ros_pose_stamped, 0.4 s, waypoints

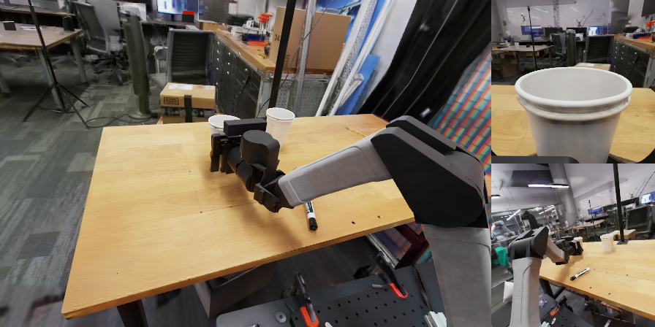R 561 235 40, 99 11 -4, 11 -99 -2, 64. Camera 27 395 393, 76 -33 -56, -32 -94 11
pose: {position: {x: 0.5606, y: 0.2351, z: 0.0398}, orientation: {x: -0.720, y: -0.034, z: -0.692, w: 0.043}}
gripper: {position: 0.0638}

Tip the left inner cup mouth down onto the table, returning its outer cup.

pose: {position: {x: 0.5261, y: 0.1689, z: 0.1025}, orientation: {x: -0.796, y: 0.192, z: -0.567, w: 0.088}}
gripper: {position: 0.0619}
